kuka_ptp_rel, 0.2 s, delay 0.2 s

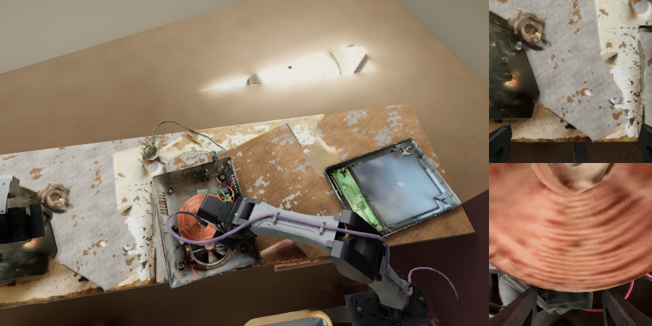R joints 59 129 103 -52 2 6, 250 13 53, 13 17 -98, 80 -60 0, 45. L joints 13 75 91 -79 6 11, 274 445 298, 45 -1 -89, 1 -100 2, 90. Camera 5 -1 951, 46 -7 -88, -14 -99 0

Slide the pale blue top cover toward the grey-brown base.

R: PTP_REL {A1 -0.02, A2 -2.43, A3 2.09, A4 -5.02, A5 0.88, A6 4.02}
R: GRIP(45.8)
